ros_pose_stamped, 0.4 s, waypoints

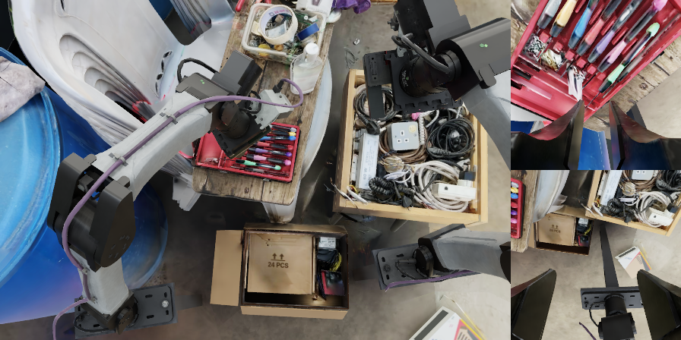R 257 -262 235, 35 -2 -93, -3 -100 1, 87. L 294 31 72, 3 -28 -96, -94 -33 6, 27. Camera -8 -6 881, 29 1 -96, -15 -99 -6
right_pose: {position: {x: 0.2569, y: -0.2624, z: 0.2346}, orientation: {x: 0.983, y: -0.014, z: 0.180, w: 0.009}}
right_gripper: {position: 0.0870}
left_pose: {position: {x: 0.2943, y: 0.0312, z: 0.0718}, orientation: {x: 0.809, y: -0.571, z: 0.092, w: 0.105}}
left_gripper: {position: 0.0266}

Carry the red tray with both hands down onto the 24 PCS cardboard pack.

right_pose: {position: {x: 0.2528, y: -0.2154, z: 0.1977}, orientation: {x: 0.979, y: -0.073, z: 0.187, w: 0.028}}
left_pose: {position: {x: 0.3111, y: 0.0523, z: 0.0830}, orientation: {x: 0.882, y: -0.461, z: 0.073, w: 0.060}}
left_gripper: {position: 0.0331}
